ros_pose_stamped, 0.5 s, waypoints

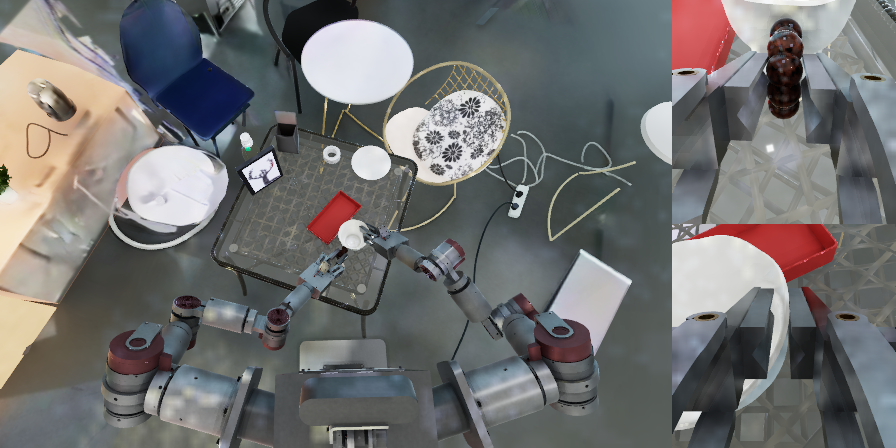R 482 -83 82, 61 42 -67, 43 -89 -17, 8. L 390 9 73, 66 -50 -56, -61 -80 0, 18. Camera 35 24 1286, 36 0 -93, -2 -100 -1
right_pose: {position: {x: 0.4823, y: -0.0829, z: 0.0824}, orientation: {x: -0.899, y: -0.170, z: -0.370, w: 0.165}}
right_gripper: {position: 0.0082}
left_pose: {position: {x: 0.3905, y: 0.0086, z: 0.0734}, orientation: {x: 0.837, y: -0.283, z: 0.444, w: 0.148}}
left_gripper: {position: 0.0183}

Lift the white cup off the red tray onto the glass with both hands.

right_pose: {position: {x: 0.4799, y: -0.0811, z: 0.0811}, orientation: {x: -0.899, y: -0.166, z: -0.369, w: 0.167}}
right_gripper: {position: 0.0382}
left_pose: {position: {x: 0.3905, y: 0.0089, z: 0.0719}, orientation: {x: 0.837, y: -0.283, z: 0.444, w: 0.148}}
left_gripper: {position: 0.0461}
